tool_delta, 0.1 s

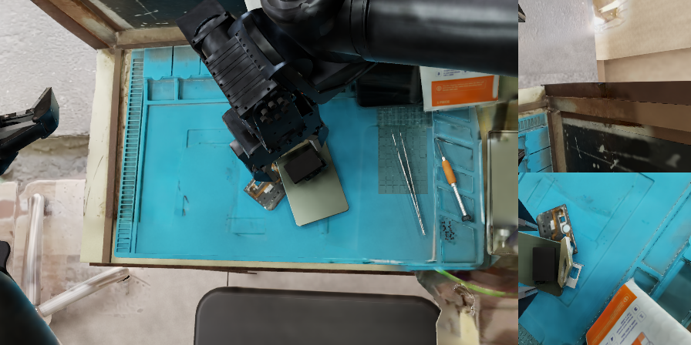R -118 665 151, 3 99 -14, 84 6 54, 56. L -423 577 229, 11 57 81, 99 1 -14, 107. Camera 726, -22 96 19, 97 23 0

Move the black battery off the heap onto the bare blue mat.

R500500501500500500499
